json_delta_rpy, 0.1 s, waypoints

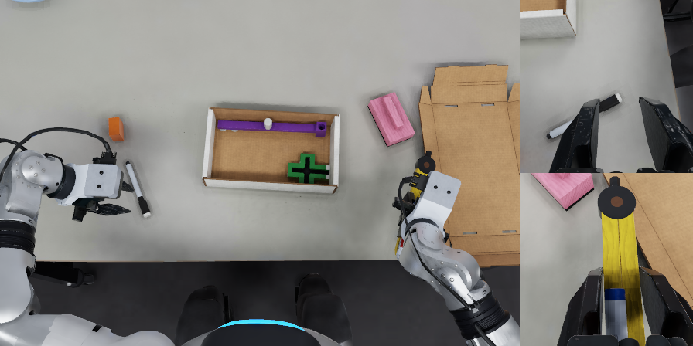R 278 -252 69, 65 -19 -74, -32 -95 -4, 26. L 257 227 100, -2 -61 -79, -100 4 -1, 30. Camera 60 6 938, 28 1 -96, 3 -100 0

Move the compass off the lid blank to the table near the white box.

{"right": {"position": {"x": -31.4, "y": 49.2, "z": -10.0}, "rotation": {"roll": 1.9, "pitch": -3.7, "yaw": -11.7}, "grip": 0.00}, "left": {"position": {"x": 0.7, "y": 1.0, "z": 0.0}, "rotation": {"roll": 0.1, "pitch": 0.0, "yaw": -0.8}}}
